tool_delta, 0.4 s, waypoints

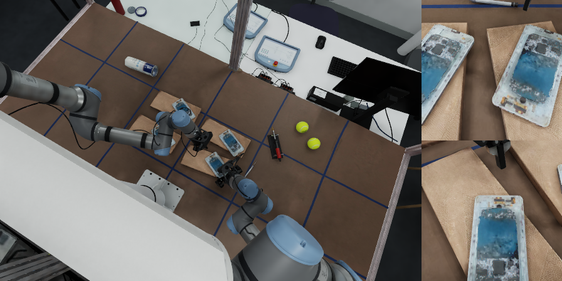R 78 1175 157, -25 90 35, 80 0 60, 87. L -27 1186 308, 37 90 -23, -51 -1 -86, 0. Camera 1247, 0 96 28, 100 0 0

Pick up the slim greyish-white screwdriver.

R500500500500500500501 L420468443533508443501
